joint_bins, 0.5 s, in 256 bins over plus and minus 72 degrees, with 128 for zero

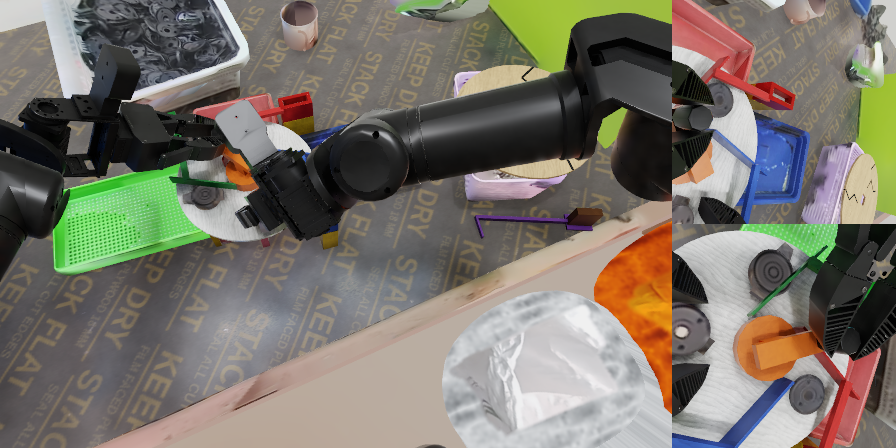R joints -99 -25 109 -97 -136 21 -50, 530 11 81, 49 19 -85, 35 -94 -1, 50. L joints -82 30 -85 -57 53 15 -53, 636 46 136, 17 -80 -57, -98 -21 0, 21. Camera 169 21 705, 41 -15 -90, -34 -94 0

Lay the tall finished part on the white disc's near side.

117 114 125 121 125 145 132 156 128 127 128 129 128 128 128 0
